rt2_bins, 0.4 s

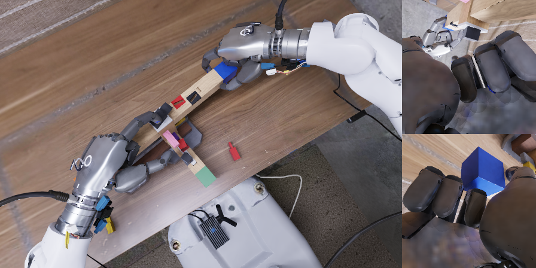R 584 -171 190, -3 50 -86, -100 -9 -2, 34, tips -24 -142 237, -20 -181 236, -4 -138 138, 19 -142 130, 32 -145 124. L 510 17 271, -8 -84 -53, 94 -24 24, 56, tips -55 136 231, -53 199 232, -18 138 131, 4 142 127, 22 144 123. Camera 386 2 768, 18 -11 -98, -54 -84 0

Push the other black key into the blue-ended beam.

0 128 129 128 133 130 138 255 128 128 128 128 128 128 128 128 128 128 128 128 128 128 128 128 128 128 128 128 128 97 128 128 128 128 128 128 128 128 128 128 128 128 128 128 128
